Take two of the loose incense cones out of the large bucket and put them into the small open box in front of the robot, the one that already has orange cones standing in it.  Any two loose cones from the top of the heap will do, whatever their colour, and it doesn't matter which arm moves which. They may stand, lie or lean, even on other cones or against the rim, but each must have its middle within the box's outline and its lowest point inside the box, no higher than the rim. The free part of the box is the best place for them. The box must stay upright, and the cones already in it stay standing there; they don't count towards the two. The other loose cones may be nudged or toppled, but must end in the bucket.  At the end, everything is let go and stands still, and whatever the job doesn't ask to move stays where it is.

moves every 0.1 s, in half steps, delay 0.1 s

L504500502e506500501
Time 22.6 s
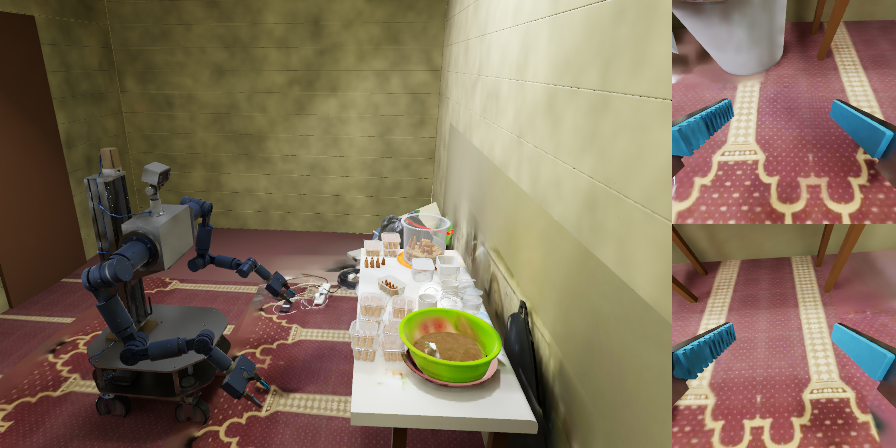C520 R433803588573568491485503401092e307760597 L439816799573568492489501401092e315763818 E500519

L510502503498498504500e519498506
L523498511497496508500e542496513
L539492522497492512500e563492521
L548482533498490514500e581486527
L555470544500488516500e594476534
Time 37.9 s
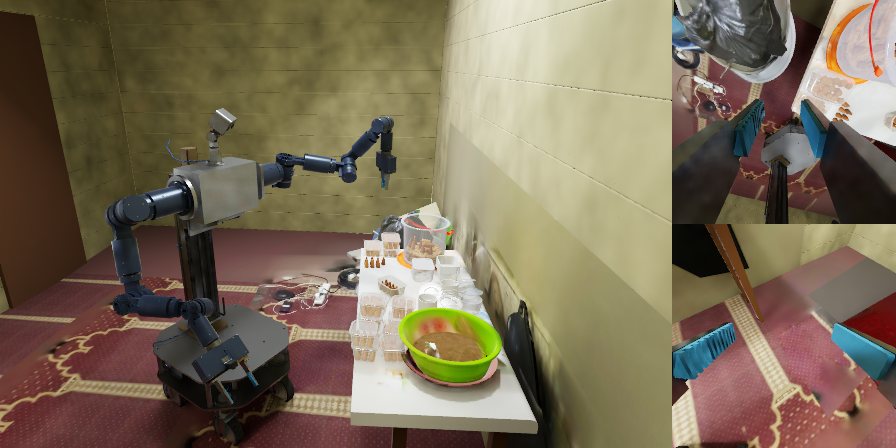C520 R430742521559568455437503422092e320697582 L562647773500600500526500403034e517618789 E536538

B521504482
B521504482
B521504482
B521504482
B521505482
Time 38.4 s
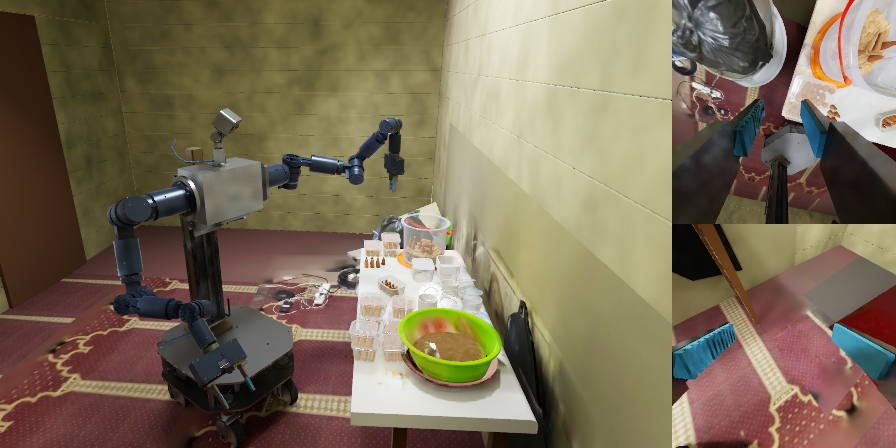C520 R428742516557568453434503425092e321697581 L571647762500600500522500402034e526618780 E536538

B521505482
B521505482
B521504482
B520504483
B520504482
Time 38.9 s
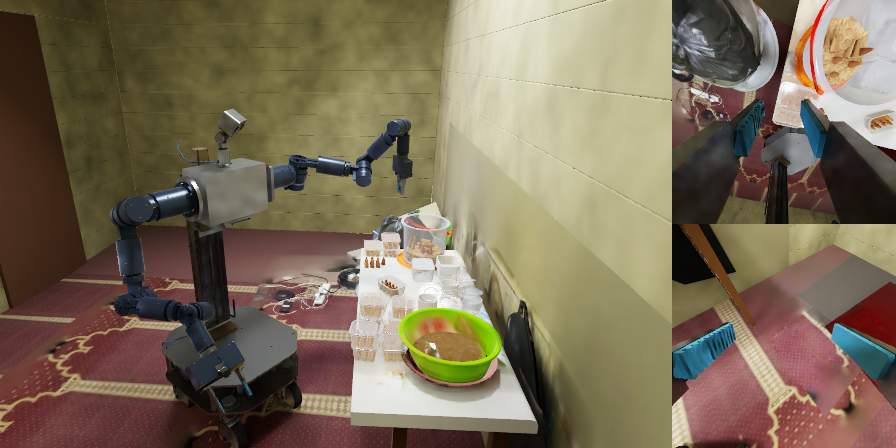C520 R427742511555568451431503428092e322697580 L579647751500600500518500402034e535618770 E536538

B520504482
B521504482
B521505482
B521505482
B521505482
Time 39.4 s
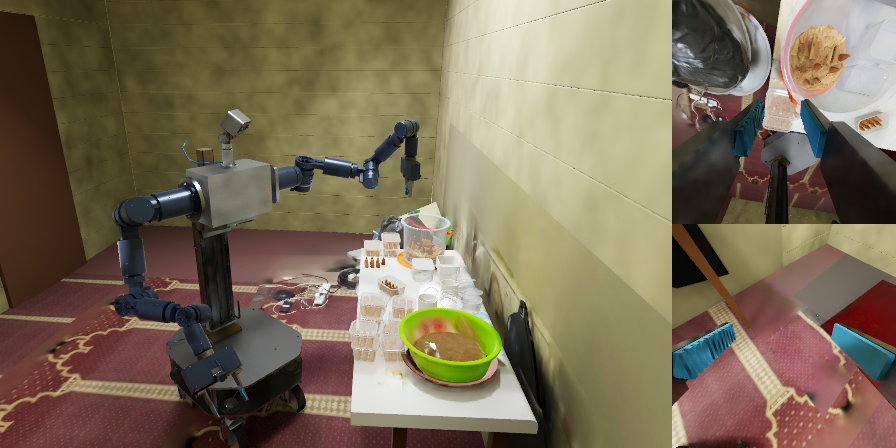C520 R424742506553568448428503431092e323697579 L586647740500600500514500401034e543618761 E536538

B521504482
B521504482
B521504482
B521504482
B520505482
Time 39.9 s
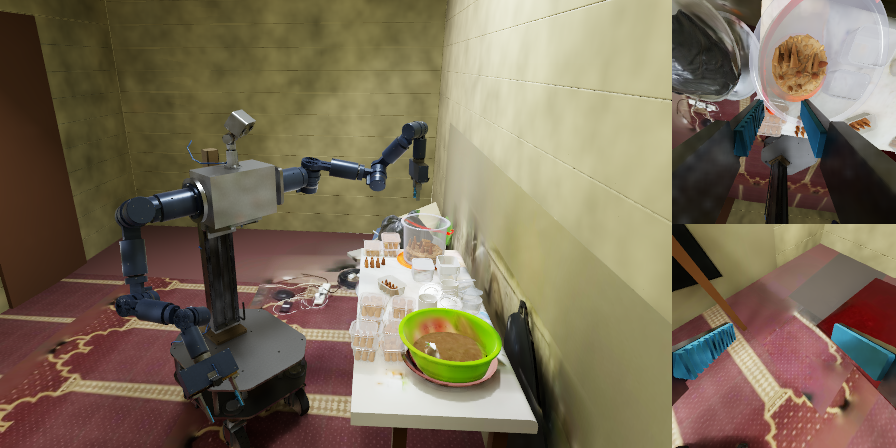C520 R422742501551568446425503434092e323697579 L593647728500600500510500400034e551618751 E536538

B516504487
B511502492
B506501496
hold
hold
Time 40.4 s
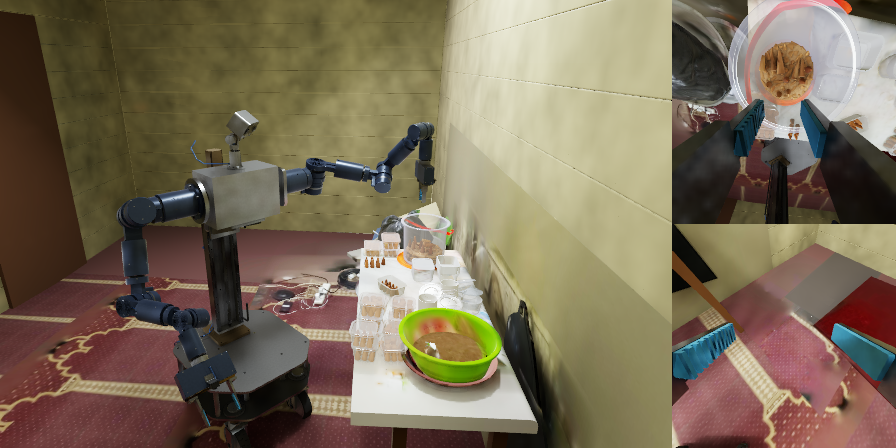C520 R421742498549568445424503435092e324697578 L597647722500600500508500400034e555619746 E536538

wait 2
L504510497500496500500e501504504
L511534496502486500500e500518512
L519568492504476499500e500532522
L521596492504468499500e499544533
L515616493504464499500e496548542
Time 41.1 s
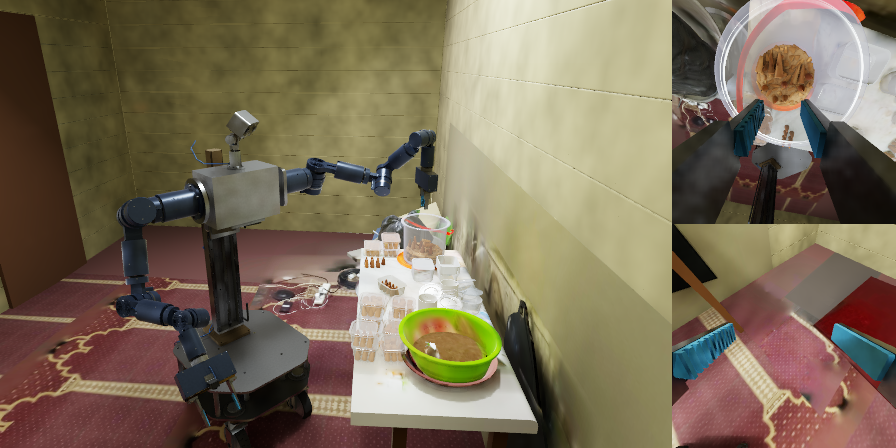C520 R421742498549568445424503435092e324697578 L601660720501600501525501403034e555623750 E536538

L505626495506462501500e495546544
L492626500507462505500e492538542
L482614504505466505500e492530538
L481590506503474505500e492522532
L485554507503486504500e494512520
